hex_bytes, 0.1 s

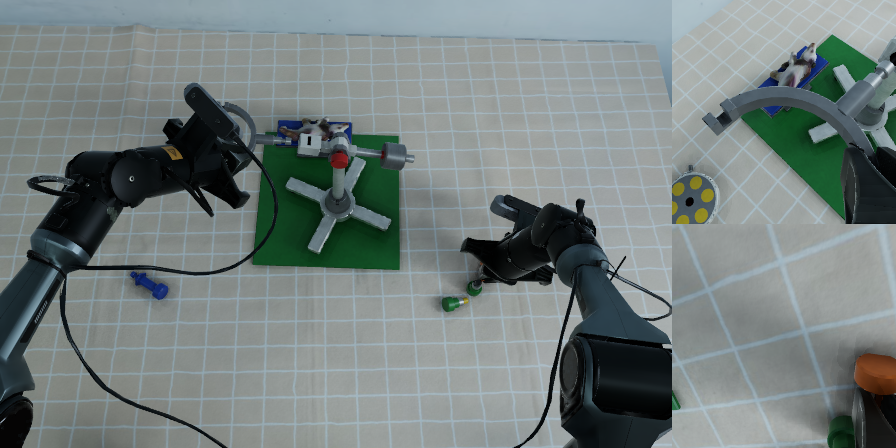R 249 909 306, -21 97 7, 93 22 -31, 3. L -128 695 400, 48 71 52, 68 8 -73, 10. Camera 927, 0 92 40, 100 0 0

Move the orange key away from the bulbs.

7FA7F67E0800800800FFF800800800800800800FFF
